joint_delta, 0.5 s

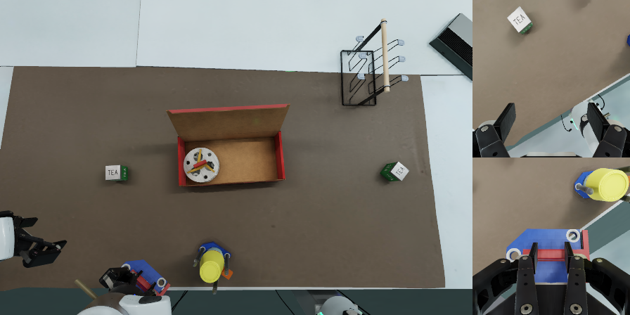R joints 54 16 13 -76 -1 96 109, 263 196 325, 0 7 -100, -65 -76 -5, 36. L joints 21 -36 -15 -131 -12 94 47, 362 427 303, -3 -6 -100, -55 -83 7, 88. Camera 458 11 882, 15 -2 -99, 1 -100 2

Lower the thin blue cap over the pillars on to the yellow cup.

R534374502329364473522464
